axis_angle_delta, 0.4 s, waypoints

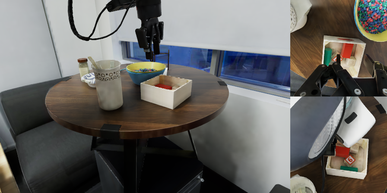R 575 -110 154, 13 1 -99, 97 22 13, 52. Camera 146 -492 256, 65 64 -41, 70 -72 -3

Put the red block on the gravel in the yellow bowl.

position: 2.6 -2.4 -4.2; rotation: 0.17 -0.02 -0.98 8.6; gripper: 5.2
